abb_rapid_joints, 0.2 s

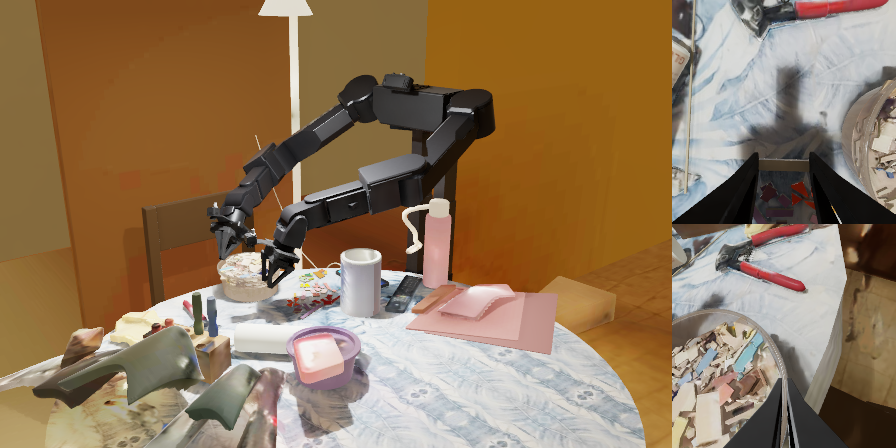R joints -51 30 59 -68 -68 -14 37, 632 -182 88, 65 31 -70, 26 -95 -18, 4. L joints 71 -6 -86 40 80 11 -51, 667 44 95, 39 -18 -90, -40 -92 1, 38. Camera 1701 1209 811, -70 -63 -34, -67 74 0
T_ROB_R: MoveAbsJ [-50.9,30.0,59.0,-67.9,-67.8,-13.8,37.3], vmax, fine, tool0;
T_ROB_R: g_MoveTo 3.6;
T_ROB_L: MoveAbsJ [71.4,-6.4,-85.9,40.1,79.7,10.5,-51.1], vmax, fine, tool0;
T_ROB_L: g_MoveTo 38.2;

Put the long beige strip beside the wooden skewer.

T_ROB_R: g_MoveTo 0.3;
T_ROB_L: MoveAbsJ [68.9,-4.9,-86.6,34.4,79.1,9.5,-49.3], vmax, fine, tool0;
T_ROB_L: g_MoveTo 32.0;
